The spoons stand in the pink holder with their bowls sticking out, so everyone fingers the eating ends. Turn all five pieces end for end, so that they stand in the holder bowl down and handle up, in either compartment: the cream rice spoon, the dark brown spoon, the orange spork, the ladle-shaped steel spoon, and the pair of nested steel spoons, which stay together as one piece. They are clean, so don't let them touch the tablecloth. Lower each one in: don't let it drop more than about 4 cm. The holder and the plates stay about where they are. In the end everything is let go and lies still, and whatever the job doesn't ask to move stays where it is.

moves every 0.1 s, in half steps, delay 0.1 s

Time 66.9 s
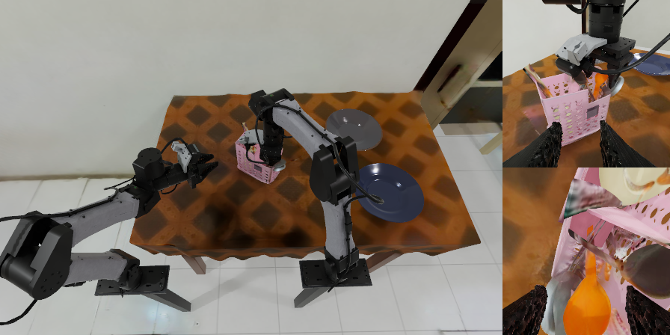C557 R514682380505600504516496599062 L468662362583518552553499415032

R510500489494500494500
R510500489494500494500
R510500489496500494500
R508498490497500495500
R507496492
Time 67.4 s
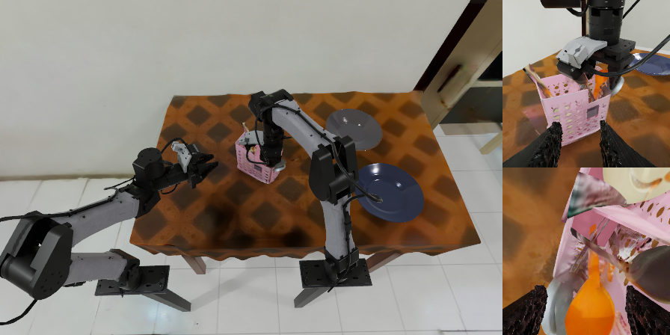C557 R514683379506600502516497599062 L468662362583518552553499415032

R507496492
R507496492
R507496492
R507496492
R507496492
R506496494
R506496496
R503496497
R503498499
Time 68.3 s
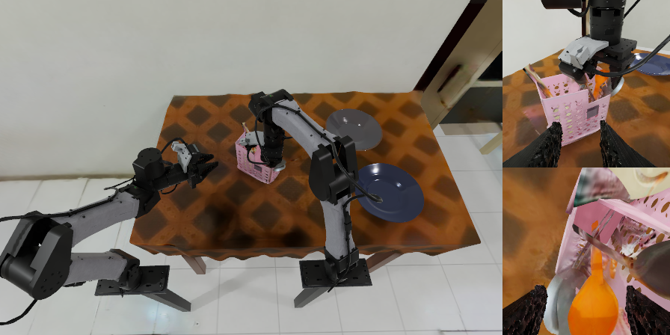C557 R515683378508600501516498599062 L468662362583518552553499415032

R503498499
R503496499
R501496498
R501496498
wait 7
R500498500500500500495
R499498502500500500495
R499498502500500500495
R499498502502500501495
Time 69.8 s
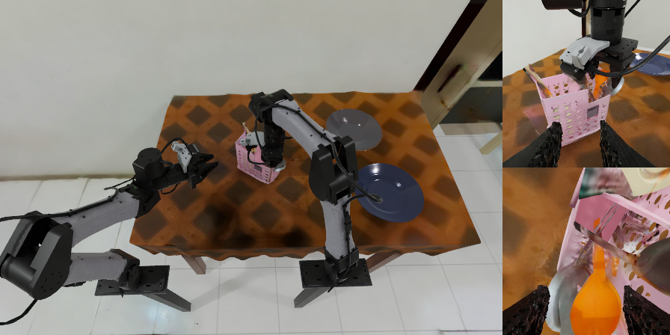C557 R515682378508600500516498599058 L468662362583518552553499415032

R499498502502500501495
R499500502500500500495
R499500502500500500495
R497500501500500500495
R497500501502500501495
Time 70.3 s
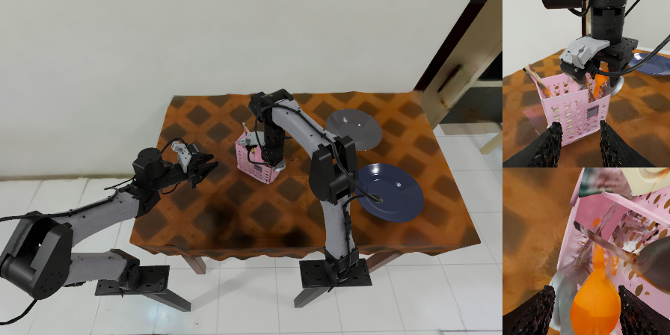C557 R516682378509600501516498599050 L468662362583518552553499415032

R499500502502500501495
R499500502502500501495
R497500501501500503495
R497500503501500503495
R497500501499500502495
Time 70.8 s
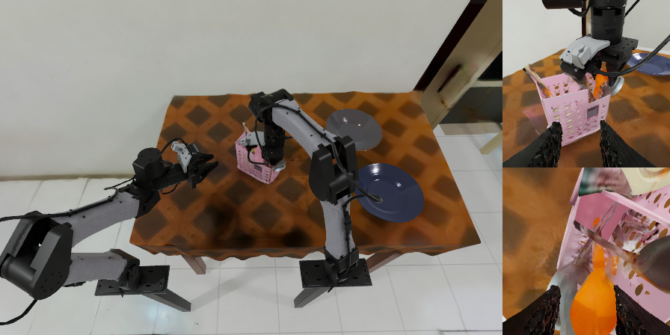C557 R516682378509600501516498599041 L468662362583518552553499415032

R497500501501500503495
R497500501501500503495
R497500501501500503495
R497500501501500503495
R496500501501500503495
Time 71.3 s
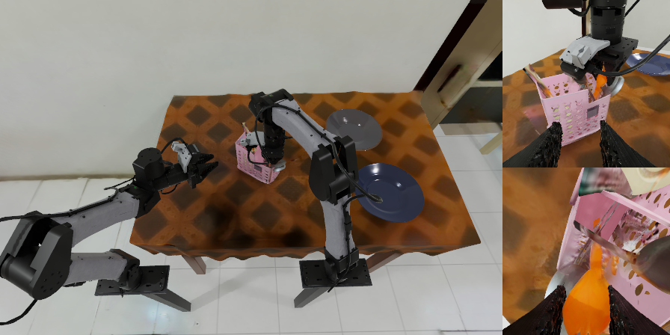C557 R516682378509600501516498599033 L468662362583518552553499415032

R496500501501500503495
R496500501499500502495
R497500501499500502495
R497500501501500503495
R496500501501500503495
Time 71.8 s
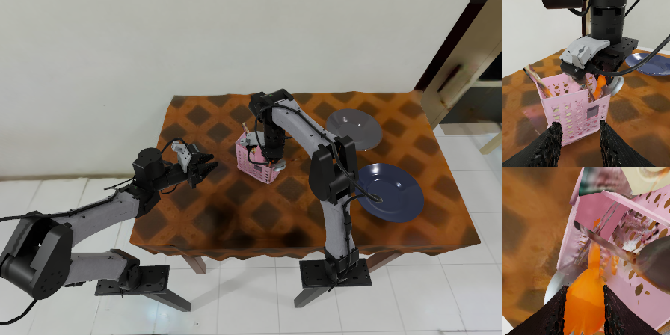C557 R516682378509600501516498599027 L468662362583518552553499415032

R496500501501500503495
R496500501499500502509
hold
hold
hold
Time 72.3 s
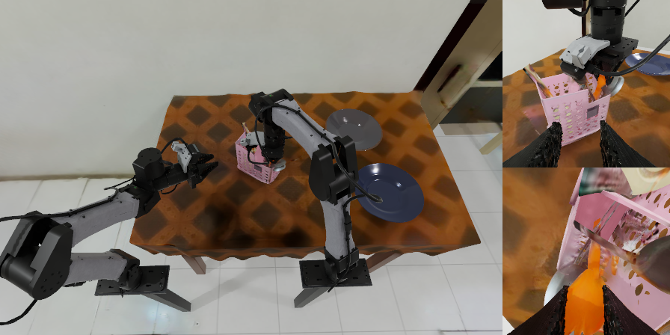C557 R516682378509600501516498599026 L468662362583518552553499415032

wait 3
R495490503507502498500 L500488500496502494500
R491480501513504494500 L502478501489502490500
R489470501520506492500 L503466503482502484500
R485456499528508490500 L508454503478504478500
R489442496532508492500 L512442502475504473500
R489426494537510496500 L513438500474506470500
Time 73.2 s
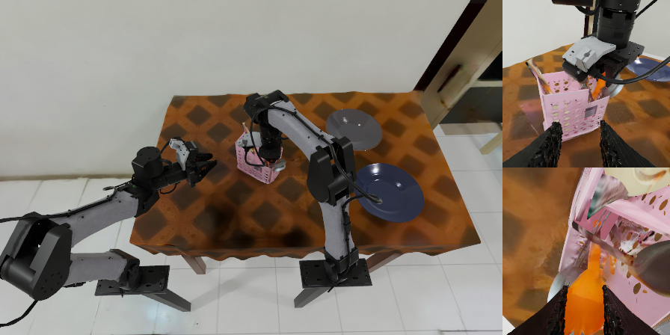C557 R514681377513599505516492598026 L468661363583519553555488418032

R497414491538510500500 L514438496471508472500
R506412489537508504500 L514440496470508471500
R515408486531508514500 L513440494468510470500
R525408483527506521500 L513440492468510470500
R527402475524504529500 L511440491468510470500
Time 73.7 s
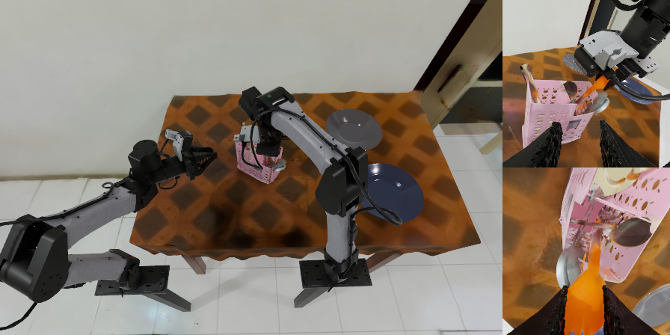C557 R513666375511597523519476595026 L468654364585515550552464423032

R527400471522502535500 L511438491468510470500
R525386477525502544500 L511438491467510472500
R521376482530502548500 L510438489467510472500
R509394490528510556500 L510438489467510472500
R494410498526516561500 L509438486467510472500
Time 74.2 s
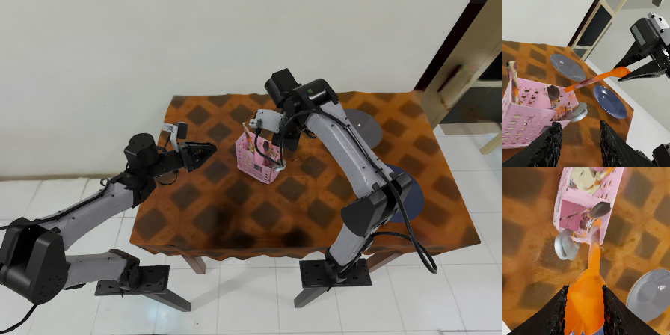C557 R520645370492593537530467590026 L469647363587512547544441433032

R473428512525526571500 L508438488466512474500
R455444521522532579500 L509438486466512474500
R447446527518534586500 L507436485466512474500
R444438530518534590500 L508438484466512474500
R446428529520532593500 L508438484466512476500
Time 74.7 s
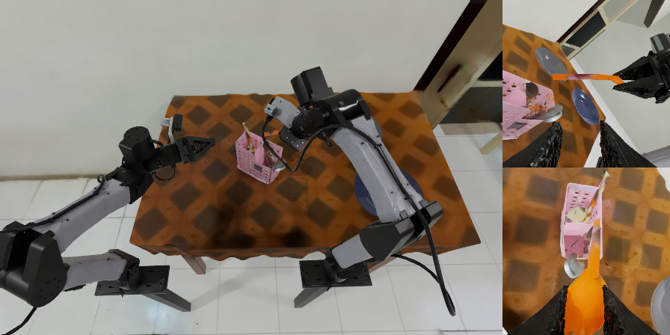C557 R519638368468583546556477580026 L470639363590509543533421448032

R446420524519530595500 L506438483466512476500
R449414519516524598500 L506438481466514476500
R453410516513520599500 L504440480466514476500
R456408505511514601500 L505438478465514478500
R458406494509508600500 L505438478465514478500
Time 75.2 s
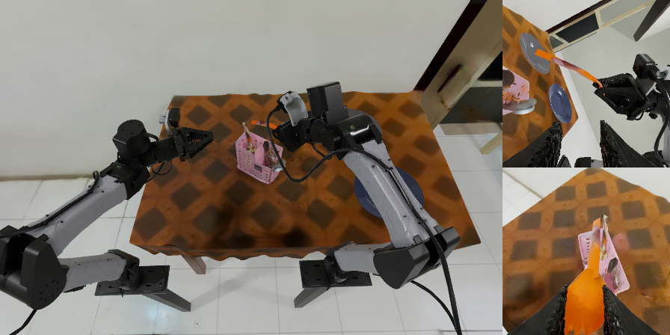C557 R513634368443562555575510566026 L470632362592506539520408467032

R464404482507502599500 L505438478469514479500
R469402473505496599500 L505440478469514479500
R473408460502488595500 L516456484473514485500
R477412448501482593500 L527470490476516490500
R484424440500476584500 L534478492485518493500
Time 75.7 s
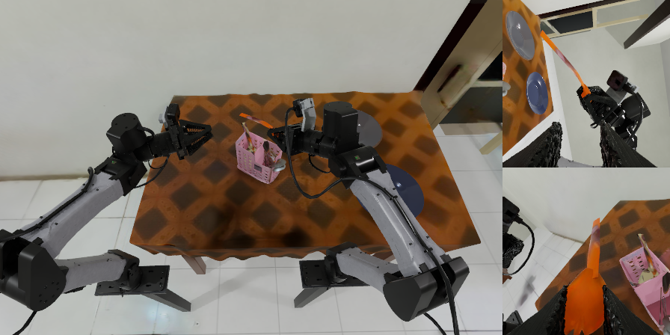C557 R509630363422532554562553558026 L470625360593503536509401486032

R489432433500472576500 L539484498491518497500
R494442437503474562500 L540494499494518498500
R495450439506474551500 L539490496498516499500
R497454453511480537500 L532488494500514500500
R500460462512486527500 L527484494503512499500
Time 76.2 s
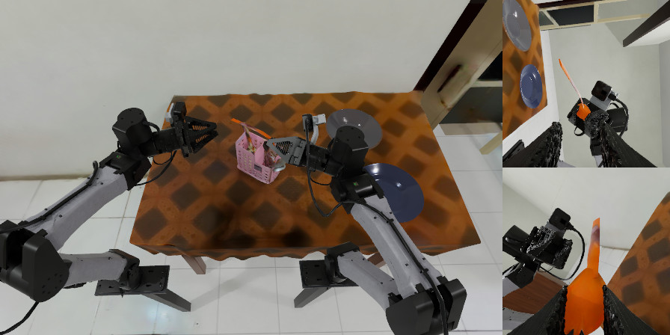C557 R507629354410507544533578553026 L474625361595504532507401492032

R501466477515492520500 L517482493504510499500
R504472487515498513500 L511482493504508499500
R505474491516500509500 L511482493504508499500
R505474491516500508500 L511482493505508497500
R504472493518500508500 L511482493505508497500
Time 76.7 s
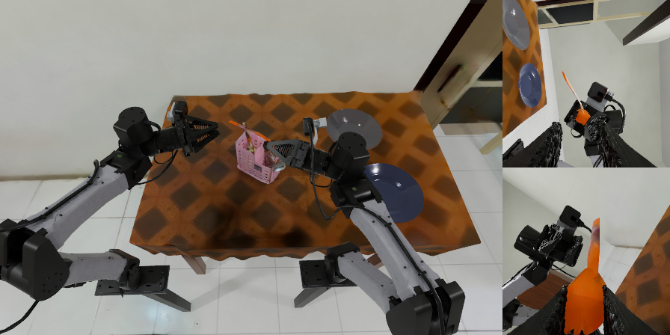C557 R507628352409503541525582551026 L474624361595504531506401492032

R504474493519500506500 L511482493505508497500
R505474491519500506500 L511480493505508497500
R505474491519500506500 L511480493505508497500
R504474493517500506500 L511482493505508497500
R505474491517500506500 L511480493505508497500
R504474493519500506500 L511482493505508497500
R505474491517500506500 L511480493507508498500
R505474491517500506500 L511482493507508498500
R505474491519500506500 L511482493507508498500
R504474493517500506500 L511482493507508498500
R505474491517500506500 L524476497509512497510
R505474491517500506500 L537468502512516496510
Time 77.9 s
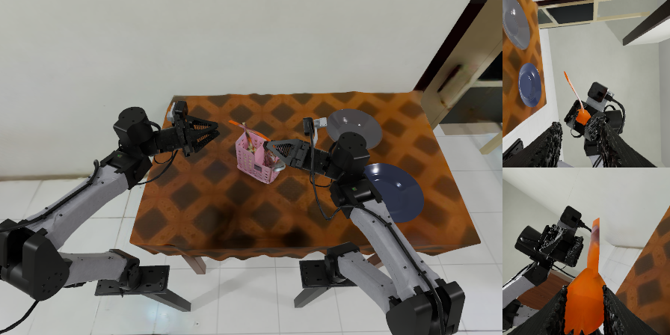C557 R507628352409502541525582551026 L474624361595504531506400492034

R504474493517500506500 L546470515514516496505
R505474491517500506500 L549474523516514495500
R505474491517500506500 L547482528515512494500
R504474493517500506500 L546486528515512494500
R505474491517500506500 L536484518514510496500
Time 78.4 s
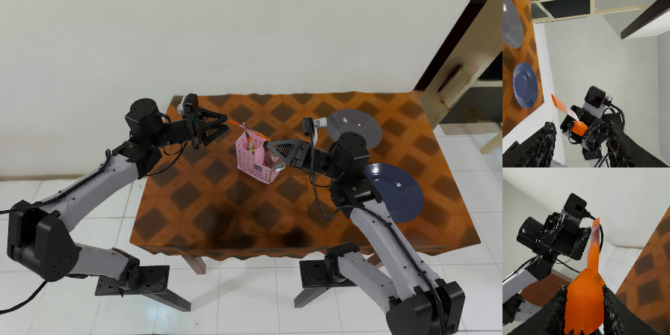C557 R507628352409502541525582551026 L481623366596502526505401490041

R505474491517500506500 L532484513512510496500
R504474493517500506500 L530484510511508497500
R504474493517500506500 L527486507509508497500
R504476493517500506500 L525490506509508499500
R504474493517500506500 L522492505509508499500
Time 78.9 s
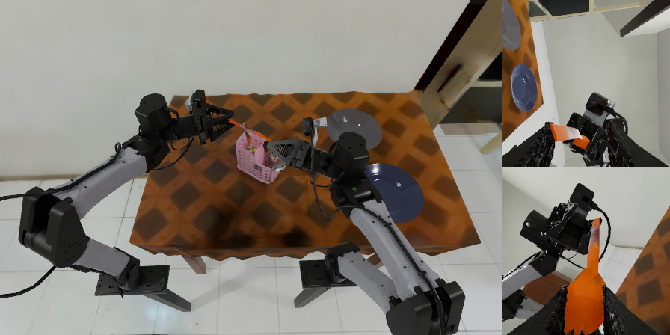C557 R507628352409502541525582551026 L484624370597502525504401490041

R505474491517500506500 L520490504509508499460
R505474491517500506500 L517492499507506498460
R504476493517500506500 L513496498504506499482
R505474491517500506500 L509500497502504501500
R505476491517500506500 L507506498499504502500
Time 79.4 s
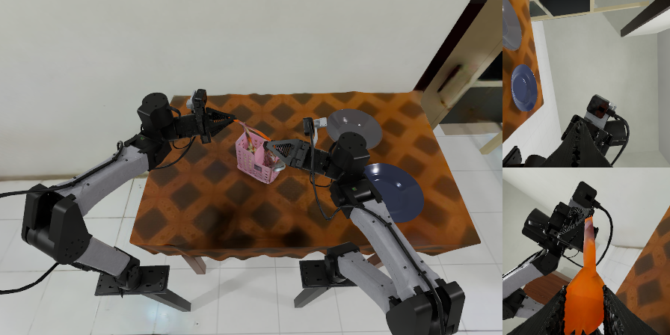C557 R507628352409502541525582551026 L485624371597502525505401490000

R505474491517500506500 L505512497497502503500
R505474491517500506500 L505512497
R504474493517500506500 L505512497
R505474491517500506500 L505512497
R505474491517500506500 L505512497
R505476491517500506500 L505510497
R505474491517500506500 L505510497
R505474491517500506500 L504510499
R505474491519500506500 L504510499
R505474491519500506500 L504510499
R505474491519500506500 L505508497
R505472491519500506500 L505508497
R505472491519500506500 L505506497
R504470493519500506500 L504506499
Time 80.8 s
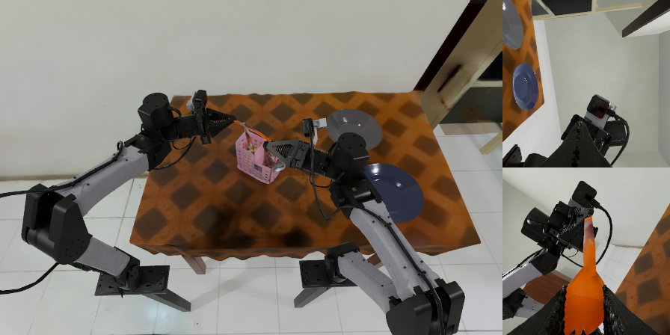C557 R507629352409503541525583551026 L485625371597503524505400492000

R504468493519500506500 L504504499
R504468493519500506500 L504504499
R504468493519500506500 L504504499
R504468493521500507500 L504504499
R504468493519500506500 L504504499
R504468493519500506500 L504504499
R504468493519500506500 L504504499
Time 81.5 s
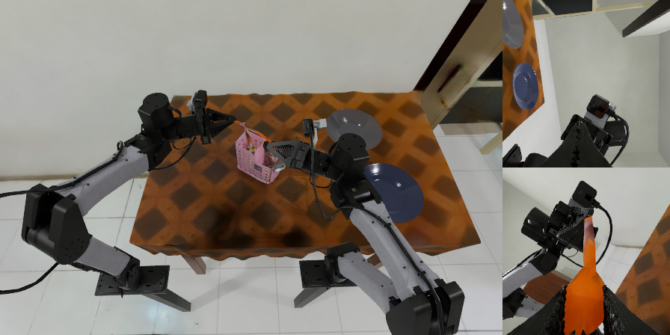C557 R507629351409502541525582551026 L485625371597503524505400492000

R504468493519500506500 L504504499
R504468493519500506500 L503504499
R504468495519500506500
R504468495519500506500
R504466495517500506500
R502468494517500506500
R502468494517500506500
